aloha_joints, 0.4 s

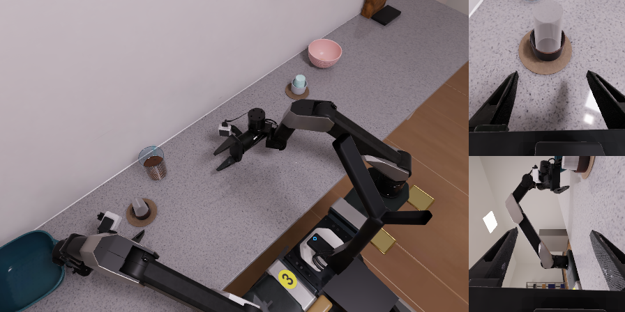R joints 30 145 -78 -71 57 85, 405 69 117, 4 100 0, -1 0 -100, 94. L joints 29 144 -111 57 -58 98, 438 415 50, 34 -74 -58, -91 -42 0, 93. Camera -50 417 1024, 40 -37 -84, -67 -74 0
[0.505, 2.510, -1.931, 0.994, -1.010, 1.718, 0.98, 0.531, 2.535, -1.355, -1.236, 0.998, 1.481, 0.99]

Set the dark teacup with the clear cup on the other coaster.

[0.513, 2.508, -1.958, 1.020, -1.020, 1.724, 1.00, 0.531, 2.535, -1.355, -1.236, 0.998, 1.481, 1.00]
